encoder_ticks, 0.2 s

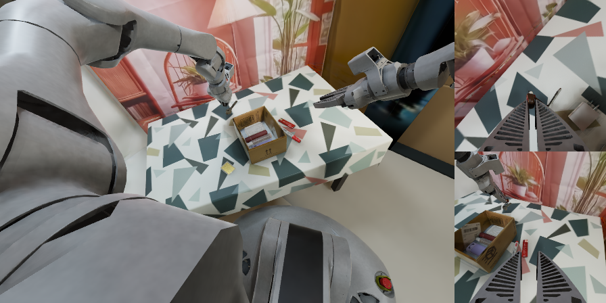R joints -5 -48 -49 -105 48 -49 23, 605 2 173, 39 66 -64, 86 -51 0, 30. L joints -56 41 143 -74 -117 33 21, 675 419 85, 44 24 -87, -17 -92 -34, 12. Base. Head 25 54. Camera 29 48 643, 51 36 -78, 32 -92 -22
1990,1502,1492,852,2598,1492,2315,30,1416,2519,3672,1206,722,2424,2285,12,0,0,2048,2332,2663

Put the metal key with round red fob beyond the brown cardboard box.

1990,1502,1492,852,2598,1492,2315,30,1468,2442,3661,1303,627,2385,2315,6,0,0,2048,2332,2662
